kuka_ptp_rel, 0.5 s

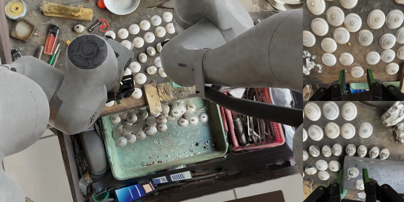R joints 14 24 8 -126 -7 149 10, 509 -90 29, 0 0 -100, 32 -95 0, 40. L joints -5 15 -18 -147 13 161 -41, 401 116 13, 0 0 -100, 13 -99 0, 46. Camera 118 30 1101, 24 -2 -97, -8 -100 0

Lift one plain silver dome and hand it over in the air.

R: PTP_REL {A1 0.01, A2 -0.10, A3 0.01, A4 0.02, A5 -0.01, A6 -0.12, A7 0.01}
R: GRIP(40.1)
L: PTP_REL {A1 -0.17, A2 0.11, A3 0.13, A4 0.09, A5 -0.02, A6 0.04, A7 -0.03}
L: GRIP(46.0)
